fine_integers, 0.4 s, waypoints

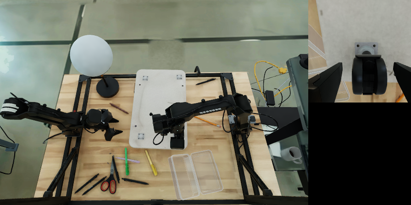R -59 -103 145, -5 -7 -100, 100 -7 -5, 57. L 21 214 32, 10 -78 -62, 86 38 -35, 80. Camera -315 0 1023, 44 1 -90, -1 -100 -1
-5901,-10323,14507,22863,21328,-1335,5732,2099,21368,3176,11604,21549,-9692,7980

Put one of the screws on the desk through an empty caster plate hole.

-7469,-10087,20145,24660,22360,1562,5750,2109,21373,3171,11609,21541,-9680,7980
